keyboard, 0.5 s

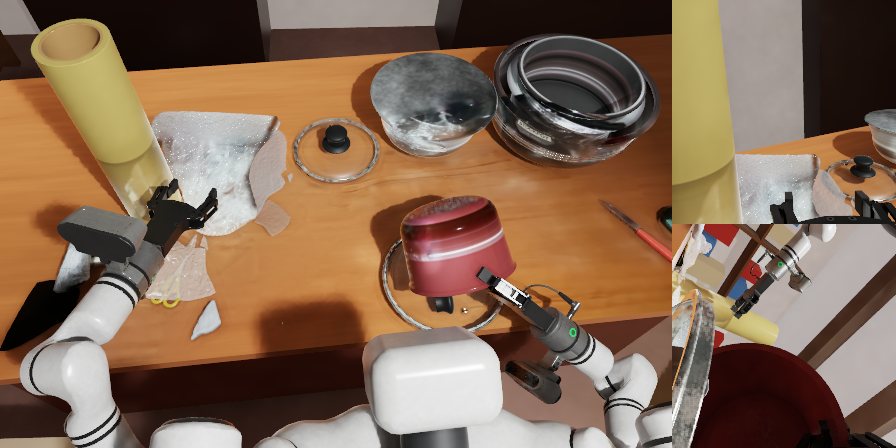R 217 654 346, -78 -53 33, 24 -74 -63, 12. L -232 633 483, 23 25 94, 97 4 -25, 62. Camera 816, 0 83 55, 100 0 0

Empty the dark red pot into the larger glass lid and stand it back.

R> a12 r41 w29 k17 l7 x12
